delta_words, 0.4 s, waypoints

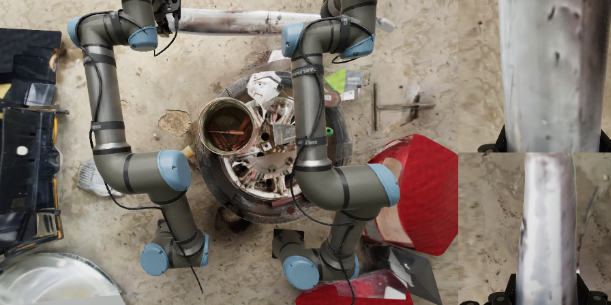R 290 801 407, 5 98 17, -6 18 -98, 53. L -261 822 442, 5 99 16, -6 16 -99, 74. Camera 990, -4 100 -6, 100 4 0

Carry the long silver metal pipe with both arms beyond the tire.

R left 3 down 97 away 9 tipaway 0 close 40 L left 1 down 96 away 9 ccw 4 close 40
